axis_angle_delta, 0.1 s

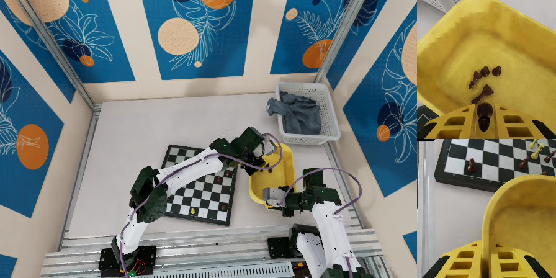R 142 -209 104, 26 70 -67, 96 -15 22, 5. L 277 -191 164, 25 -59 -77, -91 -41 1, 12. Camera -138 4 954, 55 -1 -83, -5 -100 -2

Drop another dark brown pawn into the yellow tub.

right position: 0.0 0.0 0.0; gripper: 0.0
left position: 1.3 -2.6 0.0; rotation: -0.57 -0.36 0.74 5.5; gripper: 0.0
